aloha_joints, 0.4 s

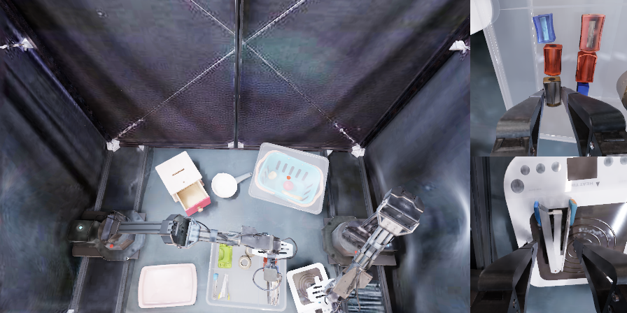R joints 55 -12 49 -1 51 -46, -187 -334 51, 0 0 -100, -22 98 0, 39. L joints -5 60 -59 1 76 87, -51 -168 31, 0 -21 -98, 5 98 -21, 18. Camera -222 1 1250, 44 0 -90, 2 -100 1
[-0.085, 1.050, -1.033, 0.016, 1.330, 1.516, 0.29, 0.967, -0.208, 0.864, -0.014, 0.898, -0.808, 0.63]

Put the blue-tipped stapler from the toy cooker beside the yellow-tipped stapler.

[-0.080, 1.079, -1.045, 0.012, 1.333, 1.521, 0.54, 0.966, -0.205, 0.869, -0.016, 0.893, -0.807, 0.00]
